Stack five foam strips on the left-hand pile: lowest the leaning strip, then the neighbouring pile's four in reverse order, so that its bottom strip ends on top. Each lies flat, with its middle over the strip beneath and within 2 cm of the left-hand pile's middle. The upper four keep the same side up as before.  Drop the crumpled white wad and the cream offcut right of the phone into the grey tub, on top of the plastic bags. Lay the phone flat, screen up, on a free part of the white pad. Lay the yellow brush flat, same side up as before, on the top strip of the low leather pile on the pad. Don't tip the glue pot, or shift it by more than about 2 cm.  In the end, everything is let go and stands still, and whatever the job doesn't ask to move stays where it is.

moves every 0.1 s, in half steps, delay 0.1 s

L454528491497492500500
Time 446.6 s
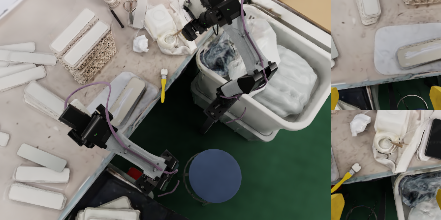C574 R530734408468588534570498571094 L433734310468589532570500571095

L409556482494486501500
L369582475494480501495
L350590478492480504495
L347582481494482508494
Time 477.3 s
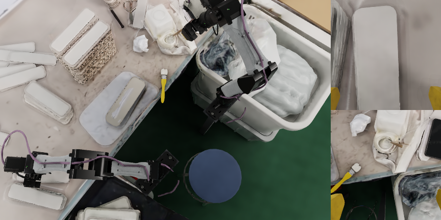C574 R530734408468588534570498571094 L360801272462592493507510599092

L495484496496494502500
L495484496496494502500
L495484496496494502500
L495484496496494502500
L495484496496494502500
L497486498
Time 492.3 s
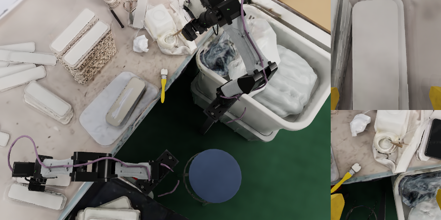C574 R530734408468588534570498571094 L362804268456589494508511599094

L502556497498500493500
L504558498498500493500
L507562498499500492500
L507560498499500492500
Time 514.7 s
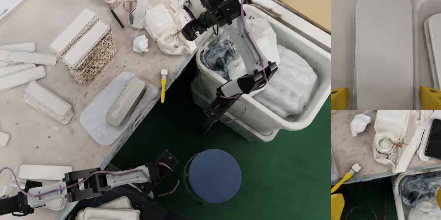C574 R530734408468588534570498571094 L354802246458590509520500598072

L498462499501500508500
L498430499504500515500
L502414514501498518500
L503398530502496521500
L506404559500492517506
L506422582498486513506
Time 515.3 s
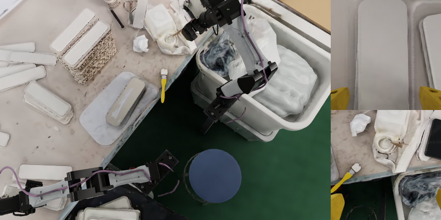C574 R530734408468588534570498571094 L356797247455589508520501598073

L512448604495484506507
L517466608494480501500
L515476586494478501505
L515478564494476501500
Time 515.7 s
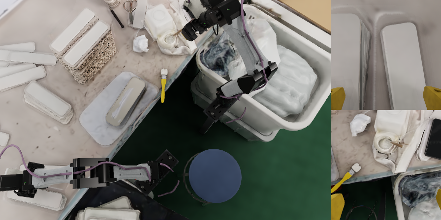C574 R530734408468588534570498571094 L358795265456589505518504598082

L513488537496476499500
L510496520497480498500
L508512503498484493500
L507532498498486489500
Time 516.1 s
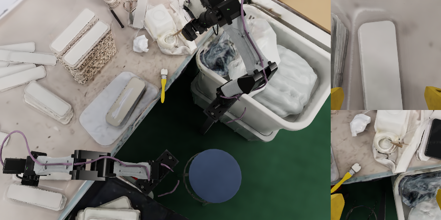C574 R530734408468588534570498571094 L359796273457590500512506599084

L507530498500490490500
L507522500500492493500
L506502502500494497500
L503492502
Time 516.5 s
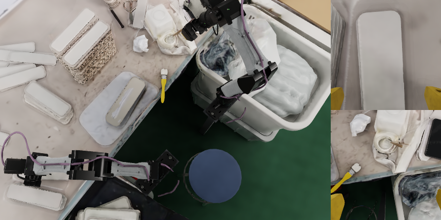C574 R530734408468588534570498571094 L359801272461592498509506599084

L503492502
L503492502
L503492502
L503492502
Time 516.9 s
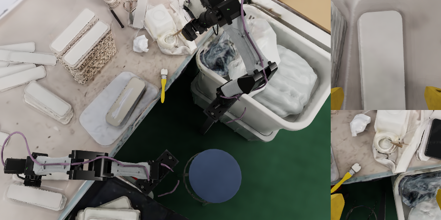C574 R530734408468588534570498571094 L359801272461592497508506599084

L503492502
L503492502
L502492501
L500492500
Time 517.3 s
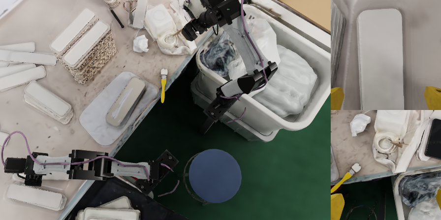C574 R530734408468588534570498571094 L360801273462592497507506600084

L500492500
L500492500
L500492500
L500492500
L500492500
L500492500
L500492500
L500492500
L500492500
L500492500
L500492500
L500492500
L500492500
L500494500
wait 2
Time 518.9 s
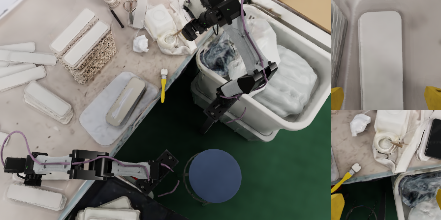C574 R530734408468588534570498571094 L360800273461592497507506600084

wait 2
L502508501
L504514501
L506518502
L503518502502498501500
L498512503
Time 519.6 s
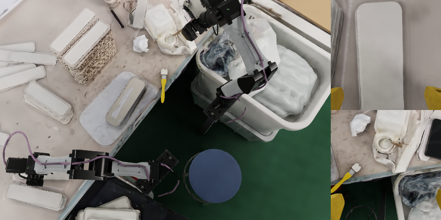C574 R530734408468588534570498571094 L361802272463593497507506600084

L493508502501498506500
L492510504501498506500
L490510503501498506500
L490510503501496506500
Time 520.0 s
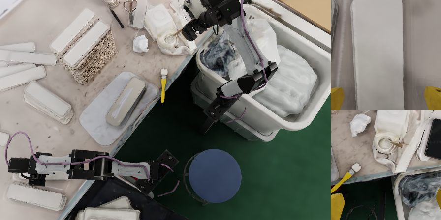C574 R530734408468588534570498571094 L363805273464593497507506600084

L492514501
L492518501
L492518501
L492520501
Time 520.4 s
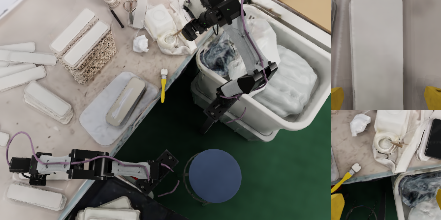C574 R530734408468588534570498571094 L362806273463593496506506600084

L493524500
L494528501
L497530500
L496534502
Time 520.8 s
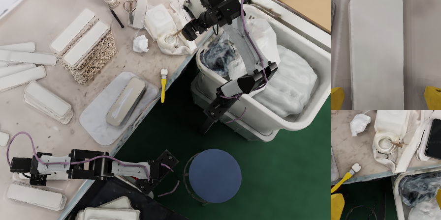C574 R530734408468588534570498571094 L362807273462592496506506600084

L497534500
L497536500
L497538500
L500540500
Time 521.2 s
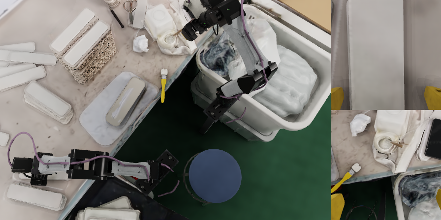C574 R530734408468588534570498571094 L362808273461592496505506600084

L503544500
L503546500
L502544501
L502544501
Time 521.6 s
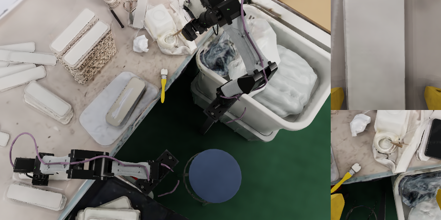C574 R530734408468588534570498571094 L363810273461592496505506600084

L502548501
L503550500
L508554499
L500500500500500500500
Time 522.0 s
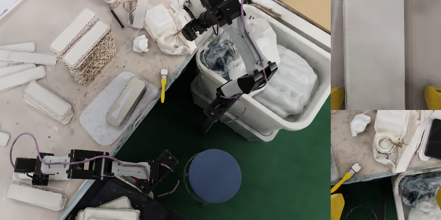C574 R530734408468588534570498571094 L362810273458591497505506600084

L500500500
hold
hold
hold
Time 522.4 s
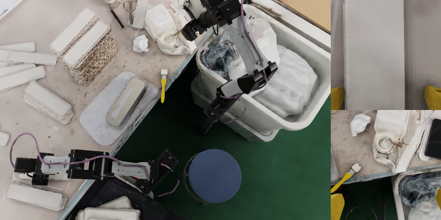C574 R530734408468588534570498571094 L362810273458591497505506600084

L500502500500500500495
L500502500500500500495
hold
hold
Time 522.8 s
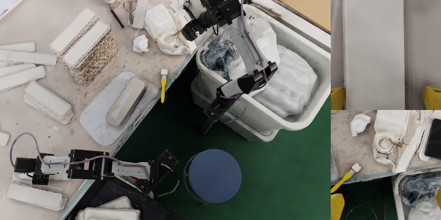C574 R530734408468588534570498571094 L362810273458591497505506600080

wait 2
L503508500504500501500
L507514500507500500500
L507514500507500500495
L507514500506500499495
L506514499506500499495
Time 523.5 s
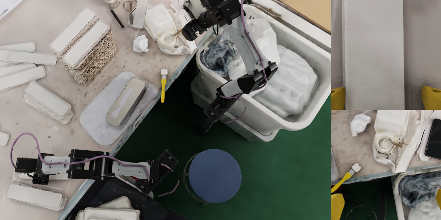C574 R530734408468588534570498571094 L362810274457590498506505600076

L506514499504500498495
L506514499504500498495
L506514499504500498495
L507514500504500498495
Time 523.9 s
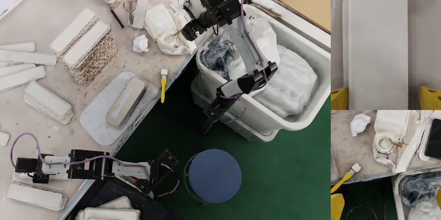C574 R530734408468588534570498571094 L362810274457590498506505600069

L507514500504500498495
L507514500504500498495
L508514499504500498495
L508514499502500497495
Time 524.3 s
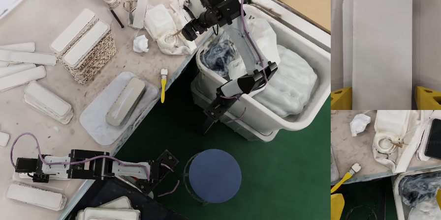C574 R530734408468588534570498571094 L362810274457590498506505600063

L507514500504500495495
L509514502504500495495
L507514500504500495495
L509514502504500495495
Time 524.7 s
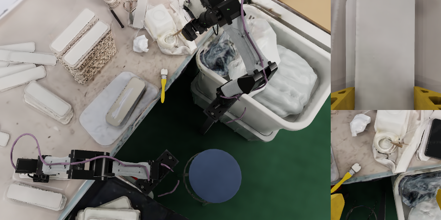C574 R530734408468588534570498571094 L362810273456590498505505600057

L509514502504500495495
L509514502504500495495
L509492502504500495508
L509472502
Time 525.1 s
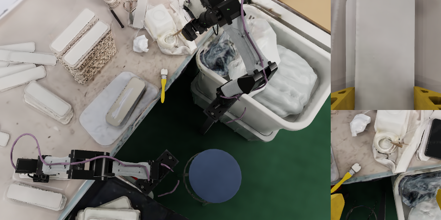C574 R530734408468588534570498571094 L362810273456590498505505600057

L508442503504500501500
L502410501502500507500
L490390493502500514500
L482382487503502520500
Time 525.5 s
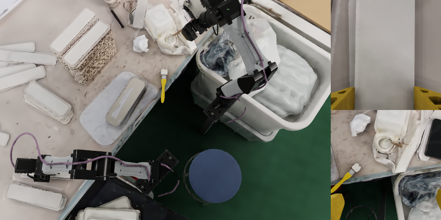C574 R530734408468588534570498571094 L364805274458591499506503600057

L475404464502506517500
L477432440502508514500
L474460421501512508500
L475476414501516506500
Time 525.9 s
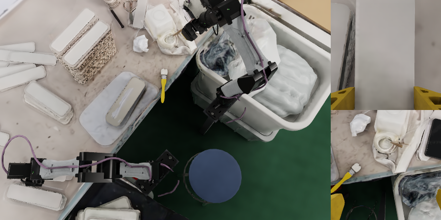C574 R530734408468588534570498571094 L362793270452588501506502600057

L474482438500518507500
L471496441499522504500
L475516439500522500500
L477522450501520498500
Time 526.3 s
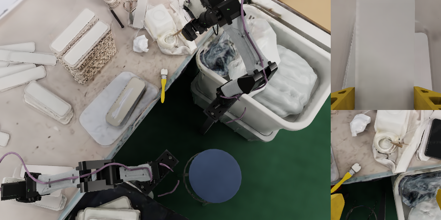C574 R530734408468588534570498571094 L359787254448586503510502600057

L480530450501518496500
L483536455500518493500
L484534471500516493500
L491544486500512490500
